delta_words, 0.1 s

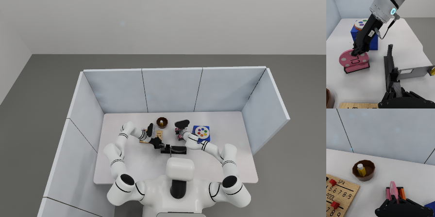R 102 1287 688, -16 77 62, 97 0 25, 6. L -30 1294 568, 65 75 -3, -5 0 -100, 16. Camera 1381, -1 82 57, 100 2 0

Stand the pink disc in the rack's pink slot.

R right 0 open 20 L right 0 tipaway 0 close 16
